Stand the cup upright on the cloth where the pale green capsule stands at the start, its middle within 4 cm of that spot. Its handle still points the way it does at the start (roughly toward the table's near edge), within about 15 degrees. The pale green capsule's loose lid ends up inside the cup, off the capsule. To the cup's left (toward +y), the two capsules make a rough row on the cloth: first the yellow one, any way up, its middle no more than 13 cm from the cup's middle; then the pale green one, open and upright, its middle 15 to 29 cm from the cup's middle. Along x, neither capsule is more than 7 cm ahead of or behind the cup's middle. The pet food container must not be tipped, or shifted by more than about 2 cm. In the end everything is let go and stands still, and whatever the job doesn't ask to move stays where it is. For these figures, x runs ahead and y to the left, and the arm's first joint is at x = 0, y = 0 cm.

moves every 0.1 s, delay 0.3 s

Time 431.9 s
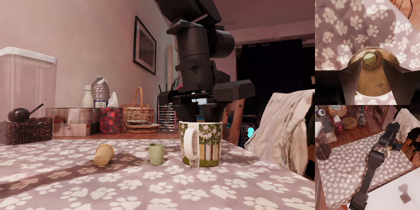C498 R523516337514599509560499420040

R471468495500521505500
R459489495497529511508
R454508496495532515508
R460523498494522513506
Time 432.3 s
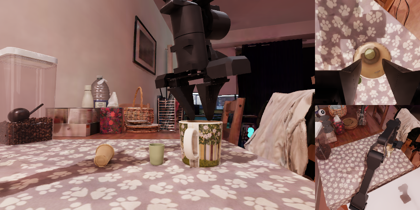C498 R519505336515598510553500415040

R468526498494512509500
R484516499497503504500
R495505500
hold
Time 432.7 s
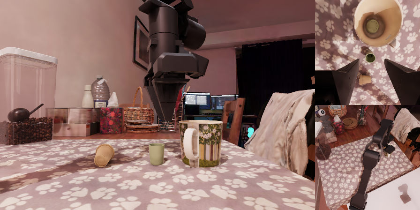C498 R502508335501600499519499402049

hold
hold
hold
R500511500
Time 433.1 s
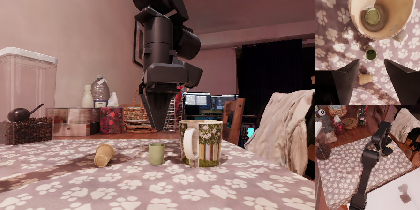C498 R500511334498600497517497402049

R500523500
R500528500
R500525500
R500519500
R500514500
R499507500500500500473
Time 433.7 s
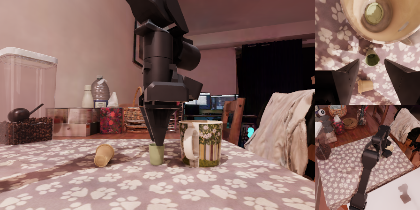C498 R500519334499600497517497402049

R499503500500500500473
R500501500500500500486
hold
hold
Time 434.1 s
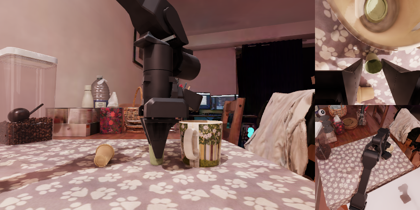C498 R500523334499600497518498402031

hold
R500489500500500500506
R500478500
R500469500
R500465500
